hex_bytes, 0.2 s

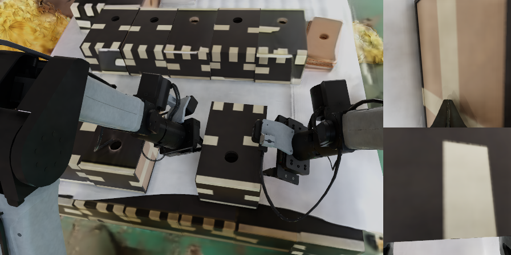R 109 589 337, -58 76 30, 20 -22 95, 90. L -41 590 370, 59 79 18, 81 -56 -19, 0. Camera 659, -9 81 58, 99 11 0

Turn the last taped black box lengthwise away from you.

6E77F37C07CE74584214483C7B379E8B18467DDFFF
